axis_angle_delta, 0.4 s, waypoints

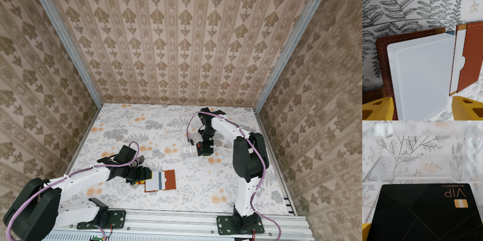R 353 -156 74, -2 13 -99, 99 12 -1, 85. L 175 133 39, 7 -56 -82, 11 -82 57, 48. Camera -116 -40 837, 65 1 -76, 3 -100 1

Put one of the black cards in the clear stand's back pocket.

right position: -0.1 0.0 -0.2; rotation: 0.85 0.36 0.38 0.2; gripper: 8.3
left position: -0.2 0.2 -0.4; rotation: 0.33 0.93 -0.18 0.5; gripper: 4.8
